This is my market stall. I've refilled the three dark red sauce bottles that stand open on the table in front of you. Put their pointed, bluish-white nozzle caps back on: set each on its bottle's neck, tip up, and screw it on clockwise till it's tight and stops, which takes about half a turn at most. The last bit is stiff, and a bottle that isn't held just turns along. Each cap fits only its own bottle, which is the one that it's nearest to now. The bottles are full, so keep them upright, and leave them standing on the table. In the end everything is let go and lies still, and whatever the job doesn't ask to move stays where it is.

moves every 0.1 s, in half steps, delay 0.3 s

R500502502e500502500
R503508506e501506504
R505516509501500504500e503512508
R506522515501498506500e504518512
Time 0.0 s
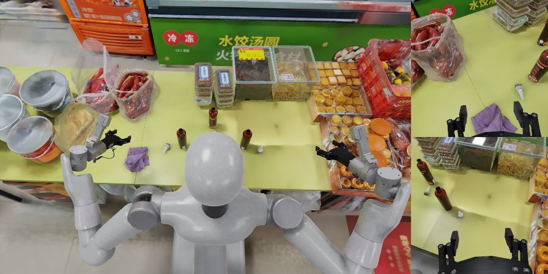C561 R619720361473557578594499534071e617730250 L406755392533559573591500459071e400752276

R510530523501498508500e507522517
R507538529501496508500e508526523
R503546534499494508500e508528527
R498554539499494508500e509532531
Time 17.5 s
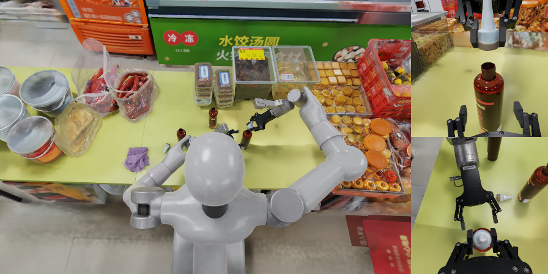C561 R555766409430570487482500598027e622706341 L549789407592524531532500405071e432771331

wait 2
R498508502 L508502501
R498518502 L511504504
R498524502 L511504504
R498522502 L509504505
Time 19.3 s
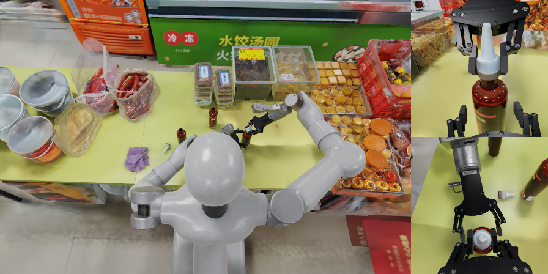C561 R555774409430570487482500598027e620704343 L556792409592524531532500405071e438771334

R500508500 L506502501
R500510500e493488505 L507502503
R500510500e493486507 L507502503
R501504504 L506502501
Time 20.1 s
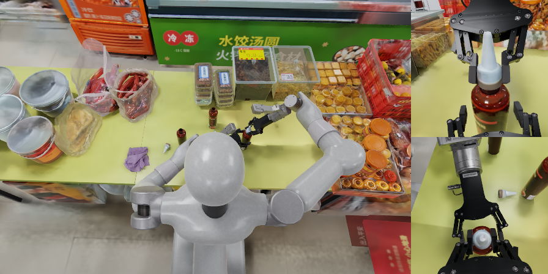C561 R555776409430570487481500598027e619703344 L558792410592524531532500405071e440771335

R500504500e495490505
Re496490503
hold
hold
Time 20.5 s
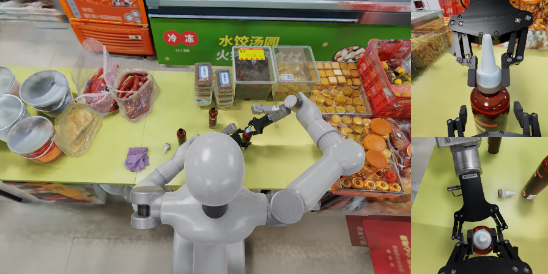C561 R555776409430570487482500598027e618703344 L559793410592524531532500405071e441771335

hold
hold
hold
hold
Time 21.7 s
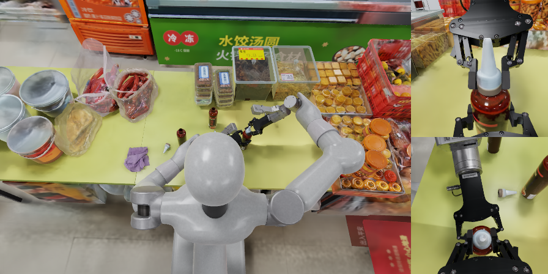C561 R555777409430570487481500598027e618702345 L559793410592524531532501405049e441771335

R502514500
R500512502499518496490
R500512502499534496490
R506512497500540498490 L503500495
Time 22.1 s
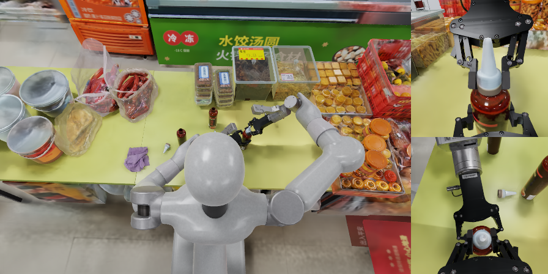C561 R555777409429570487481499598027e618700344 L559793410592524531532501405049e441771336

R506510497498540500490 L503500493
R506508497498540498490 L503500493
R508508497500540498490e536516444 L503500493
R506506497500540500490e534522444 L503500495
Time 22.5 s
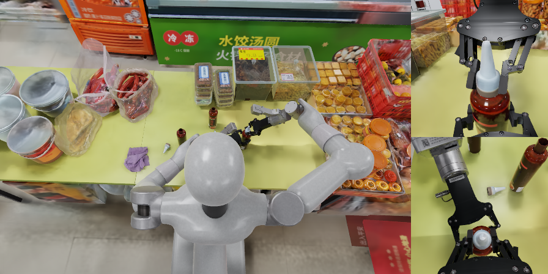C561 R554778410429570504504499600027e623699337 L559793411592524532533501406049e441771336

R505506495498540500490 L503500495
R505506495498540500490 L503500495
R506506497498540498490 L503500495
R506506497498540498490 L501500496
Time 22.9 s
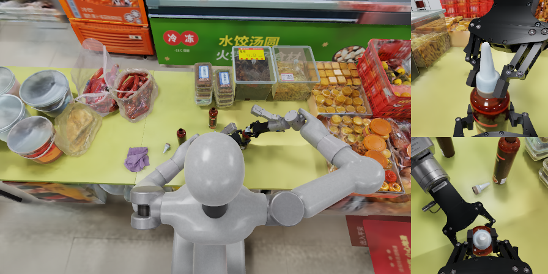C561 R554778411433570524533500594027e630701327 L559793411592524532533501405049e441771336

R506506497500538498490 L501500496
R506506497500538500490 L502500498
R506506497500540500490 L502500498
R506506497498540498490 L501500496
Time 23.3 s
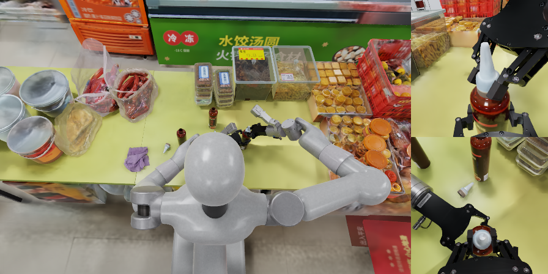C561 R555778411443570542559500581027e633703320 L559793411592524532533501405049e441771336

R506506497498538498490 L501500496
R504506497500538498490
R504506497500538498490e496514513
R504506497500538498490e493516521
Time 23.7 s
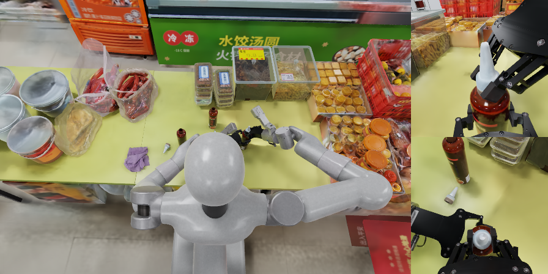C561 R555778411457570557580501560027e634705317 L559793411592524532533501405049e441771336

R504508497500540500490
R504508499498540500490
R504506499498538498490
R500500500500500500490
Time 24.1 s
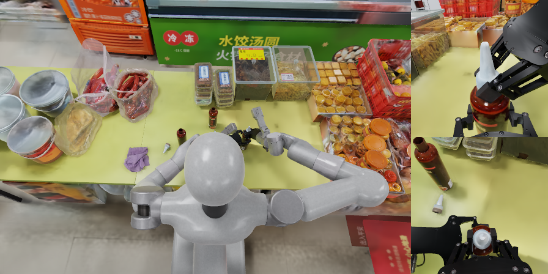C561 R556778411475570567594500534027e633706320 L559793410592524532532501405049e441771336

R500500500500500500490
R508500499498512500490 L500500500
hold
L496500503
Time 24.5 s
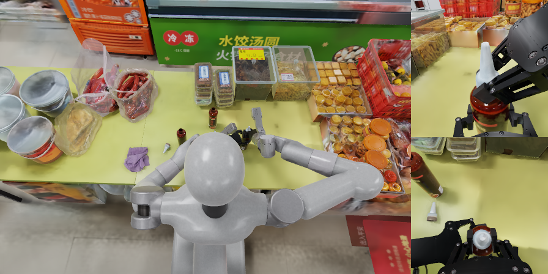C561 R556778412485570569598501520027e631707325 L559793410592524531532501405049e441771336

L496500503
L496500503
R502500502500500500531
R502500502500500500531
R500500500500500500525 L499500504
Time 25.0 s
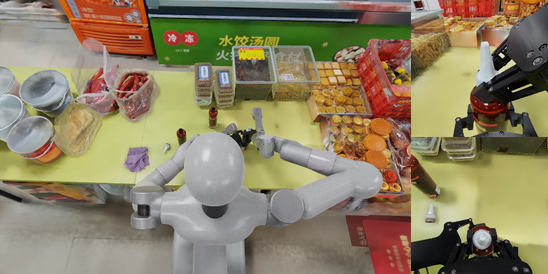C561 R556778411488571569599500517027e630707326 L559793410592524531532501405049e441771335

R500500498500500500508 L499500504
L499500504
L499500504
hold
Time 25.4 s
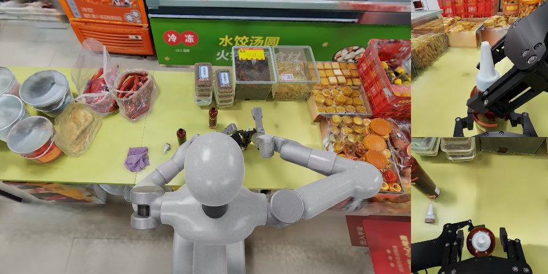C561 R557778412488571570599500516056e630707326 L559793410592524531531501405049e441771335

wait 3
R498500500500488500500
R498502498502478500500
R506502501502476500500
R508502501500476500500
R509498503500476500500
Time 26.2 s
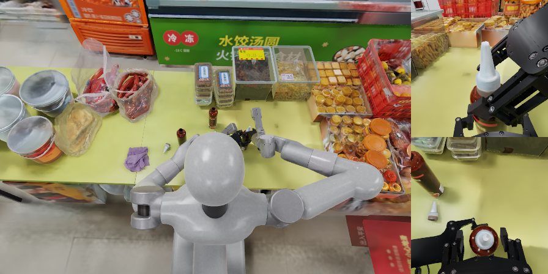C561 R555778411483571569597500523057e631707324 L559793410592524531532500405049e441771335

R507498503500476500500
R507500505500488500500
R509500505
hold
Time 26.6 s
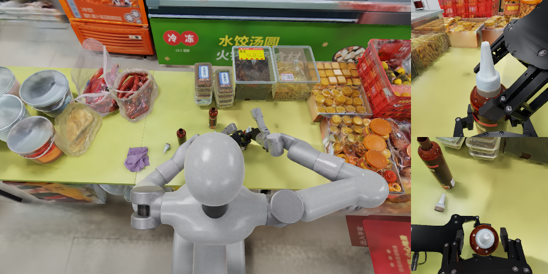C561 R555778411470570565591501542057e633707319 L559793410592524531532501405049e441771335

hold
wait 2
R502500500500500500460
R500500500500500500460
R500500500500500500464
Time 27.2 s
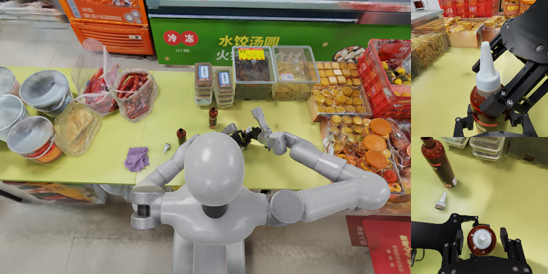C561 R556778411468570564590500544057e634707317 L559793410592524531532501405049e441771335

R500500500500500498482
R500500500500500498483
R500500500500500500483
R500500500500500500483
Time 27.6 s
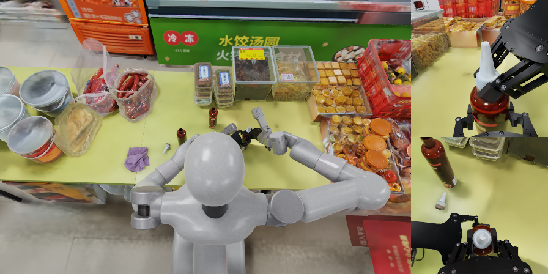C561 R556778411468570564590501544027e634707317 L559793410592524531532501405049e441771335

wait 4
R500502502500518500490
R502504502500534500490
R500500500500500500490
R500500500500500500490
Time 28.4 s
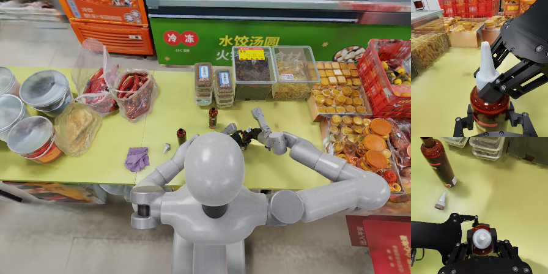C561 R556778411470571564591501542027e634707318 L559793410592524531532501405049e441771335

R506500501500512500490 L501500496
hold
hold
hold
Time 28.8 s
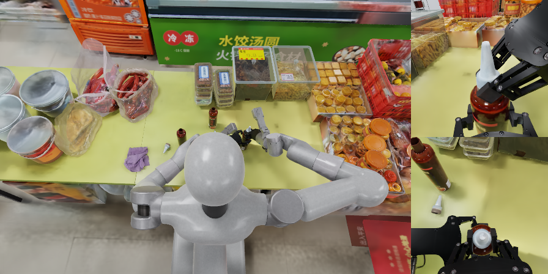C561 R556778411476571567594501534027e633707320 L559793410592524531532501405049e441771336

hold
R502502500500518500490
R504504499498534500490
R502504500500538500490
R502504502500538498490
R500504500500522498490
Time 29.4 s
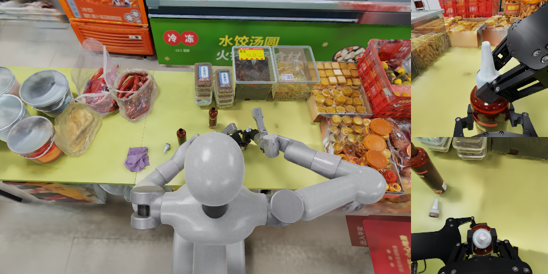C561 R556778411482571569597501524027e632707323 L559793410592524531532501405049e441771335

hold
hold
R502504500
R502504500
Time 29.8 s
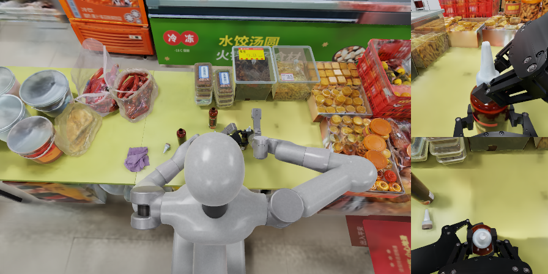C561 R556778411497570571600500504027e628707331 L559793410592524531532501405049e441771335

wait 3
R502504500498500500540 L500500500500500500523
R502504500498500500540 L500500500500500500523
R500502500500500500536 L500500500500500500518
R498500498500500500517
R498500498500500500505
